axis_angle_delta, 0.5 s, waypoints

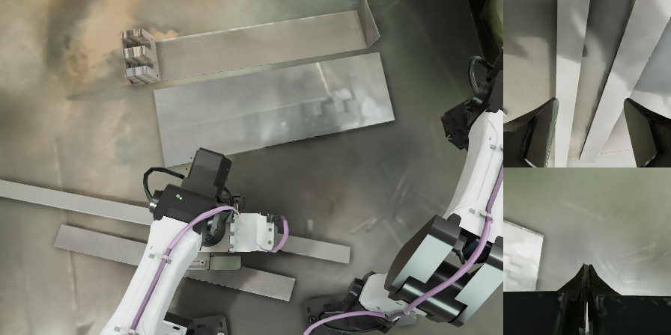R 270 -373 131, 20 -28 -94, -93 -35 -10, 0. L 168 89 69, -5 -19 -98, -98 19 2, 72. Camera 18 25 1027, 27 -4 -96, -15 -99 0

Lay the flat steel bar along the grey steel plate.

right position: -3.4 -1.5 0.8; rotation: -0.74 0.54 0.40 7.7; gripper: 0.1
left position: -2.3 4.5 -0.6; rotation: 0.64 -0.28 -0.72 12.6; gripper: 7.3
